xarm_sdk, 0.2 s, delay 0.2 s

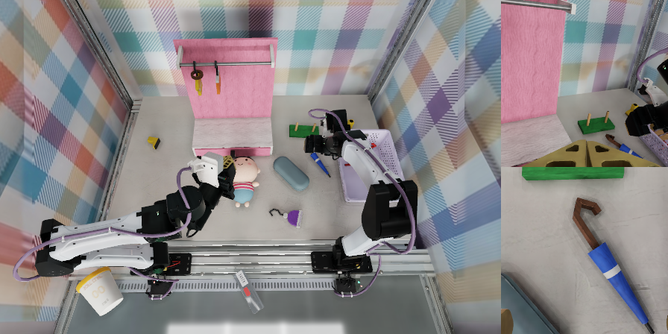R 385 -261 139, 50 5 -87, -5 -99 -9, 81. L 192 54 373, 90 -44 -3, -43 -89 16, 0. Camera -161 1 954, 50 0 -87, -1 -100 -1
right.set_servo_cartesian([384.6, -261.3, 139.3, -174.1, -29.4, -5.7])
right.set_gripper_position(741)
left.set_servo_cartesian([192.1, 54.5, 372.7, 100.6, -80.6, 53.7])
left.set_gripper_position(0)

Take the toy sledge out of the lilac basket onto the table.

right.set_servo_cartesian([392.0, -306.3, 142.0, -172.7, -26.5, -30.4])
right.set_gripper_position(747)
left.set_servo_cartesian([192.1, 54.4, 372.9, 100.1, -80.5, 54.1])
